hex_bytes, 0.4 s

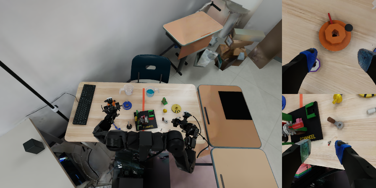R 279 1060 380, -31 76 57, 91 41 -4, 36. L -238 1188 566, -23 71 67, 94 -1 33, 62. Camera 1268, 2 87 50, 100 -2 0

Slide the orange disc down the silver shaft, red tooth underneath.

8008008008008008009857DE8088907FC8107F9525
